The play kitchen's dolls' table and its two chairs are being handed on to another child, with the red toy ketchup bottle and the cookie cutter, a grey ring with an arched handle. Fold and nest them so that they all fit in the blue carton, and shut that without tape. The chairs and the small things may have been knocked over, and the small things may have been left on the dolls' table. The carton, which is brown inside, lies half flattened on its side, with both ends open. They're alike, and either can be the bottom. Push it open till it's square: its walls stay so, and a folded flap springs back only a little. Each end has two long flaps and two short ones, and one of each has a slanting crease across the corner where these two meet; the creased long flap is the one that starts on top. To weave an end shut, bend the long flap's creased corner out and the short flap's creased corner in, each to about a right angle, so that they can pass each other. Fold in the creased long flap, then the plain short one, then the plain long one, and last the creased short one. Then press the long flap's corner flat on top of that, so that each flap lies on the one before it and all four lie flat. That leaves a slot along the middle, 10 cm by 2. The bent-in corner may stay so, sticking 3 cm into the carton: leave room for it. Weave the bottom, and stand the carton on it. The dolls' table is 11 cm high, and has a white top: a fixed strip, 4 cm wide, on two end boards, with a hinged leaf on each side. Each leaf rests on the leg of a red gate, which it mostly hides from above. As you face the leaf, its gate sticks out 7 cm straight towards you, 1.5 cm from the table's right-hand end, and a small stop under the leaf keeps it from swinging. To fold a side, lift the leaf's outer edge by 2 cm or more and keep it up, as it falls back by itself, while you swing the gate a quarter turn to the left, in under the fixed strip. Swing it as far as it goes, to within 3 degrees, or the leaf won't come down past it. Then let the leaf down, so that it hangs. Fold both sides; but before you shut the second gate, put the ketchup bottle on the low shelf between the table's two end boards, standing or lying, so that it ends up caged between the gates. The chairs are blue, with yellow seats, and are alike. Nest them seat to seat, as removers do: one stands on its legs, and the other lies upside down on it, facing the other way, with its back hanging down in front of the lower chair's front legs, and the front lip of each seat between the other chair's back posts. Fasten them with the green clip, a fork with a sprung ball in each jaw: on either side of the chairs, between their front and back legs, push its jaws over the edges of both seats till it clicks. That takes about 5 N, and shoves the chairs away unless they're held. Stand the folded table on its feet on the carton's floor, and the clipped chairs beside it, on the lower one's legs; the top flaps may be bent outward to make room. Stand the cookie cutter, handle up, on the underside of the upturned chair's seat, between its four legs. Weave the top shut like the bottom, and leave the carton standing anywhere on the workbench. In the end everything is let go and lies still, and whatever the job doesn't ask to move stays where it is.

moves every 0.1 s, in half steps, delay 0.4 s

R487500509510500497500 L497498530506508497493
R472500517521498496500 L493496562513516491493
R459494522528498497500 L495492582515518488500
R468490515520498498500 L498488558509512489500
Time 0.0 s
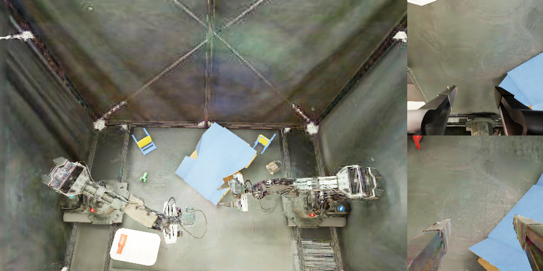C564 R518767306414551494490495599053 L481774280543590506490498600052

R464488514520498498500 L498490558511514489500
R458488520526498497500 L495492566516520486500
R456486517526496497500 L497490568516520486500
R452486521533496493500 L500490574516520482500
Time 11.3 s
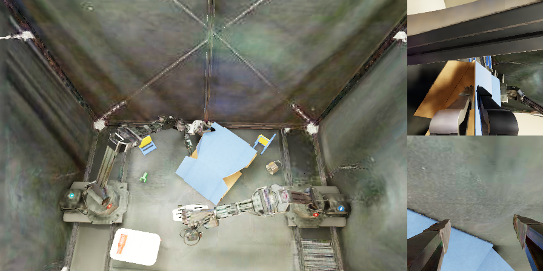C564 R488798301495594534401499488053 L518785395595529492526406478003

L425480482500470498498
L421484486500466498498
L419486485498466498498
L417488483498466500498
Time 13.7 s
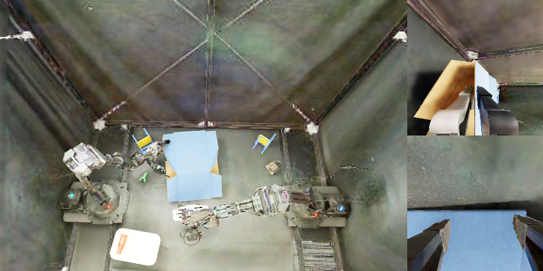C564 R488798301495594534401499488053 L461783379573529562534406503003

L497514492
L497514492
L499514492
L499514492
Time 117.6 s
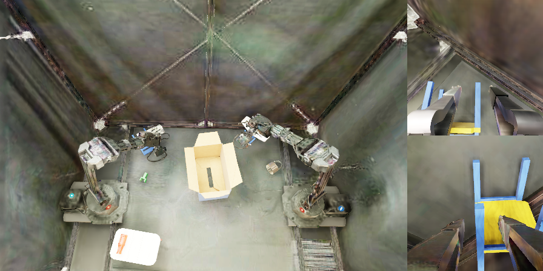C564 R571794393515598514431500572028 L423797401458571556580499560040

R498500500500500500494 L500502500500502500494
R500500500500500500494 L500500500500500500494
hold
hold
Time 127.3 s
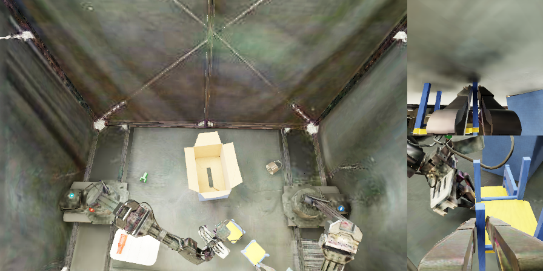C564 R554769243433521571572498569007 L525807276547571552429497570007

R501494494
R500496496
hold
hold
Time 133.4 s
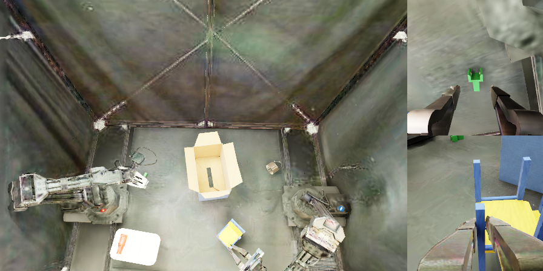C564 R530780259431520570571501570007 L425795332514596525409503542043

L498506500
hold
hold
hold
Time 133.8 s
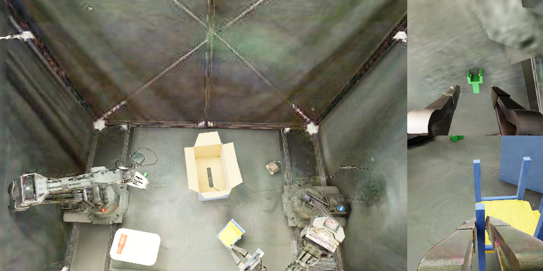C564 R530780259431520570571501570007 L425796332513596524409502542043

hold
R508512505500500498494 L505518507500496500507
R513522511502498496494 L507534511500494500507
R513522511 L503534508498494500500
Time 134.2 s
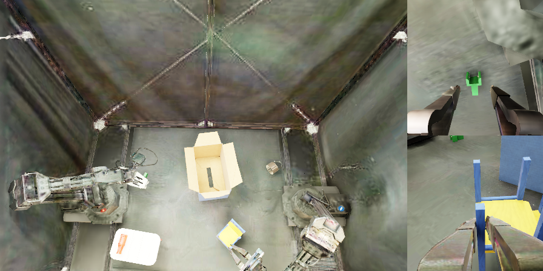C564 R530780259431520570571501570007 L425796332512597523409501542043

R513516509 L499532506
R513512507 L499530506
R513512507 L497530506500496502500
R510508503 L496520504
R506506499 L496516502
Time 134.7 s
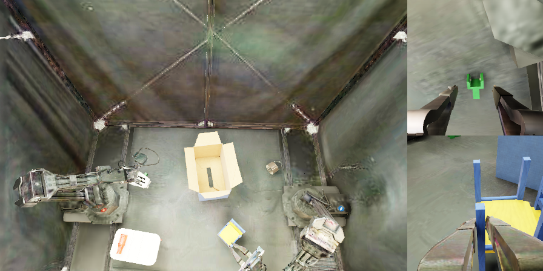C564 R531782261431520570571499570007 L426801334511597523409501540050

R504502496 L496516502
R504502496 L496520502
R504502496 L494520501
R504500496 L494518501
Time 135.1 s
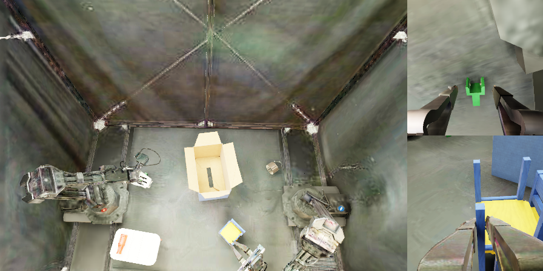C564 R532784263432520570571499570007 L427805335510597523408500540050

R503500494 L494512501
L494506499
L492504497
L492504497
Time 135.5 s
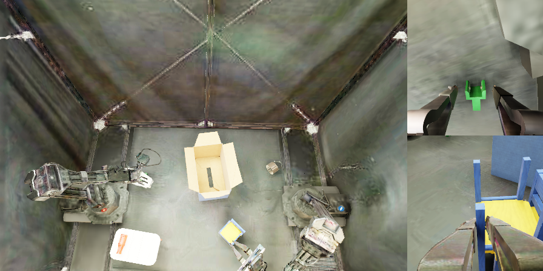C564 R532784263431520570571499570007 L427808335510597523408500539050

L494502497
L494502497
L494502497
hold
hold
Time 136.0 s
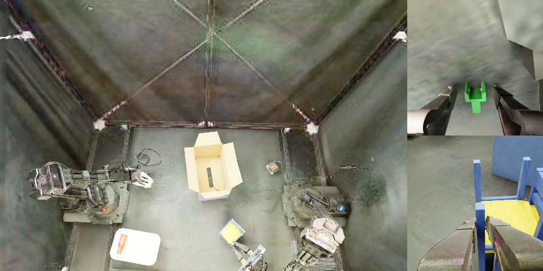C564 R532784262431520570571499570007 L427809336510597523408500539050

hold
hold
hold
R502500500500498500494 L498500500500500500460
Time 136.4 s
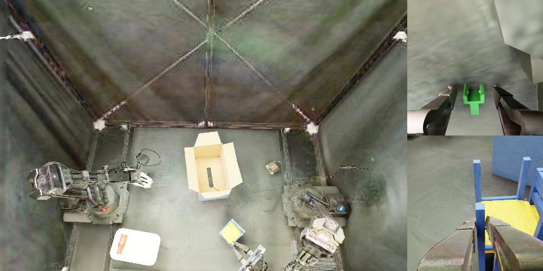C564 R532784262431520570571499570007 L427809335510597523408500539050

R504500500500496500494 L500500500500500500460
R508502505 L498500500500500500464
R507498507 L500500502500500500473
R511498511 L500500500500500500473
R511498513 L500500500500500500473
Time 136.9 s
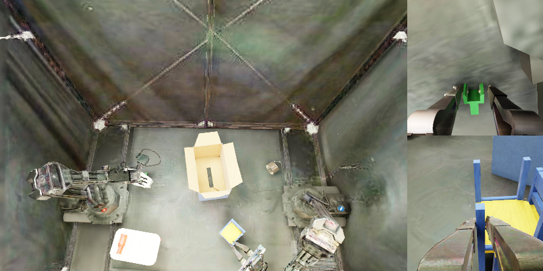C564 R533785263431520570571499571007 L426809335510597523408500539032

R509500509
R507504507
R505502507
R504502504
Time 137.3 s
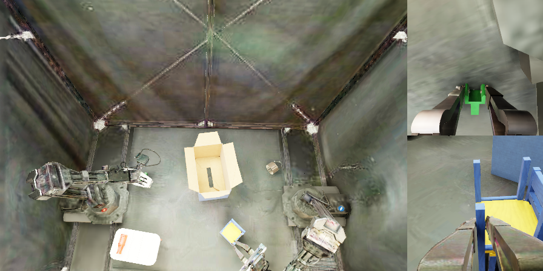C564 R534785263430519568569498572007 L426809335510597523408500538027

R504502504
R504502504
R501502506
R504502504
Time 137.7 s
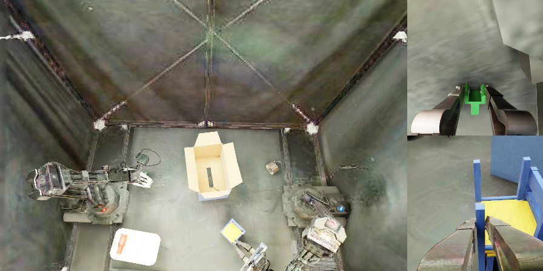C564 R534785264429519568569499572007 L426809335510597523408500538027

R504502504
R502502504
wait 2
R500500502500500500538 L500470500
R500500502500500502538 L500442498
R498498498500500502528 L504450500
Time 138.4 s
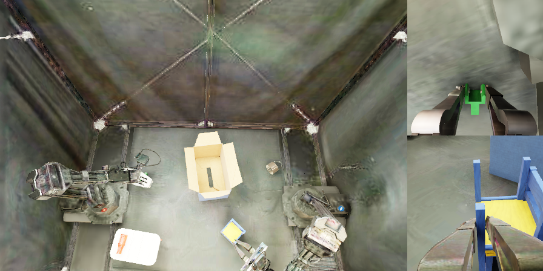C564 R535785264430520568569499572007 L426809335510597523408500538027

R510494485500500502509 L527456489510508501490
R521488472 L549456477520518502490
R521488470 L549460477520520502490
R526484463 L555466476524522503490
R528480461 L561468472528522505490
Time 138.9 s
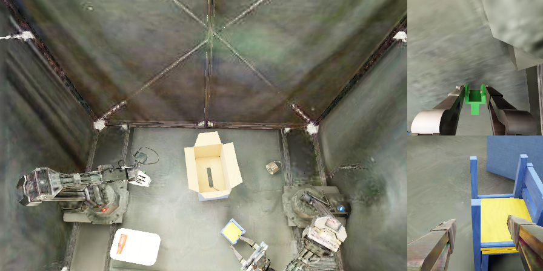C564 R536786265431521569570498571043 L426802335509597524407499538027

R524482464 L555476474524522505490
R513456471492500495500 L553478475522520504490
R502432478487502489500 L553476477524518503490
R498418482481504488500 L555474474524520503490
